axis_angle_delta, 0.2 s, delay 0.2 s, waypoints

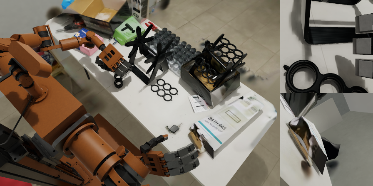R 324 -423 133, 92 2 -39, -3 100 -1, 114, tips -129 -30 147, -227 -162 111, -203 -195 108, -176 -221 95. L 502 189 79, 38 18 -91, 61 -78 11, 63, tips -133 57 131, -158 129 129, -131 154 128, -105 179 116. Camera -16 -492 1150, 39 35 -85, 67 -74 0

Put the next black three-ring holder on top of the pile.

right position: 0.1 0.2 0.1; thumb: 0.0 0.0 0.0; index: 0.1 0.1 0.1; middle: 0.1 0.0 0.1; ring: 0.0 0.0 0.0
left position: -0.5 0.5 0.8; rotation: -0.67 0.60 0.44 0.3; gripper: 6.2; thumb: 0.0 0.0 0.0; index: 0.0 0.0 0.0; middle: -0.1 0.1 0.0; ring: -0.1 0.1 0.0
